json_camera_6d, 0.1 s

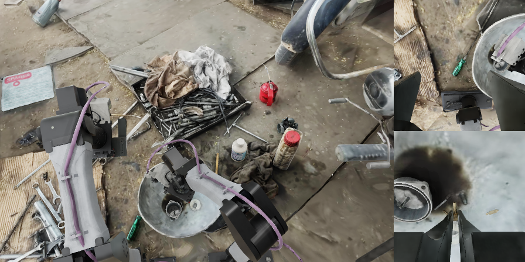R -44 244 879, -28 49 83, 37 -74 56, 7. L -252 64 693, -1 13 99, 100 -8 2, 87. Camera 852, -2 -57 -82
{"right": {"position": [-0.044, 0.244, 0.879], "rotation": [-0.886, -0.463, -0.024, 0.370, -0.738, 0.564], "gripper": 0.007}, "left": {"position": [-0.252, 0.064, 0.693], "rotation": [-0.078, -0.989, 0.127, 0.997, -0.077, 0.019], "gripper": 0.087}}

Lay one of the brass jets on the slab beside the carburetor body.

{"right": {"position": [-0.051, 0.227, 0.870], "rotation": [-0.877, -0.477, -0.066, 0.368, -0.753, 0.545], "gripper": 0.003}, "left": {"position": [-0.252, 0.064, 0.693], "rotation": [-0.078, -0.989, 0.126, 0.997, -0.077, 0.019], "gripper": 0.087}}
